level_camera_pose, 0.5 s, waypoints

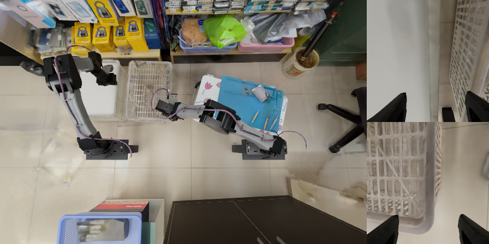R -95 982 240, -22 92 33, 97 23 -1, 56. L -479 986 410, 2 100 -1, 100 -2 0, 55. Camera 1296, -1 99 16, 100 1 0
R476745310478592533597523499056 L380747353502600499600498500055

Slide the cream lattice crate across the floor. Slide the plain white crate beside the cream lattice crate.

R477755310483593534598519497055 L381754353501600498600499500055
